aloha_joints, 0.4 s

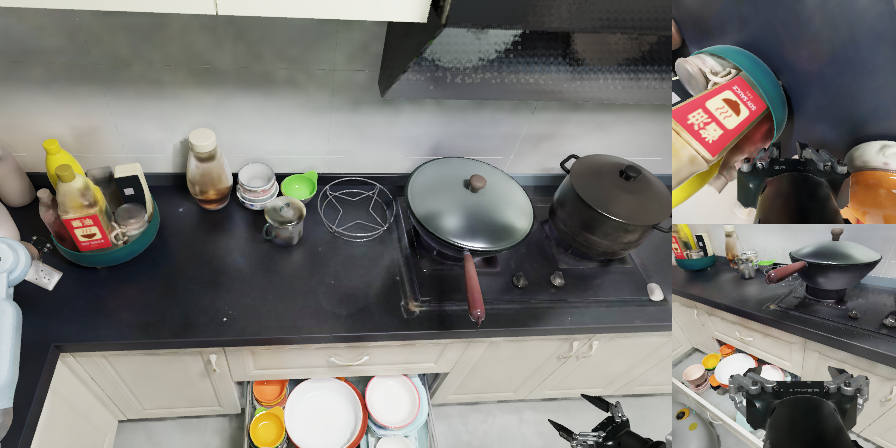R joints -141 33 138 90 47 -34 -81, 295 -577 110, 72 38 -59, 47 -88 0, 104. L joints 133 34 -135 -54 30 -31 73, 690 598 132, 62 24 -75, -74 51 -44, 26. Camera 1 2 1070, 64 -10 -76, -6 -100 7
[2.319, 0.586, -2.358, -0.934, 0.530, -0.536, 1.272, 0.25, -2.460, 0.575, 2.407, 1.567, 0.827, -0.602, -1.412, 1.00]

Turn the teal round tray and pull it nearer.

[2.261, 0.643, -2.241, -0.859, 0.547, -0.588, 1.228, 0.24, -2.460, 0.575, 2.407, 1.567, 0.827, -0.602, -1.412, 1.00]
